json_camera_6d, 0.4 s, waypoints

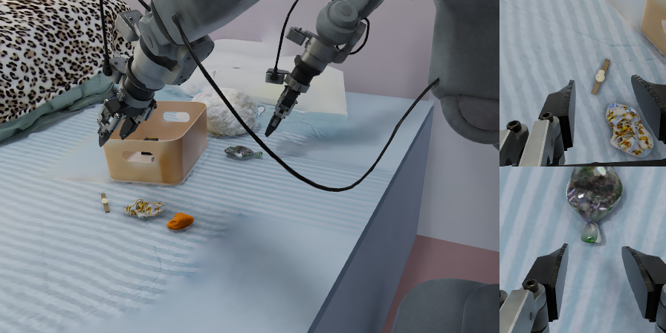R 49 -89 1283, -46 78 42, 16 -39 91, 41. L -251 -50 966, -48 54 69, 65 -30 70, 42. Camera 499, 0 -92 -39
{"right": {"position": [0.049, -0.089, 1.283], "rotation": [-0.871, -0.488, -0.050, 0.164, -0.386, 0.908], "gripper": 0.041}, "left": {"position": [-0.251, -0.050, 0.966], "rotation": [-0.588, -0.782, 0.209, 0.651, -0.304, 0.695], "gripper": 0.042}}

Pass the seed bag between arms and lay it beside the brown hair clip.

{"right": {"position": [0.022, -0.038, 1.312], "rotation": [-0.868, -0.495, -0.032, 0.188, -0.387, 0.903], "gripper": 0.042}, "left": {"position": [-0.251, -0.050, 0.966], "rotation": [-0.589, -0.781, 0.210, 0.652, -0.304, 0.695], "gripper": 0.043}}
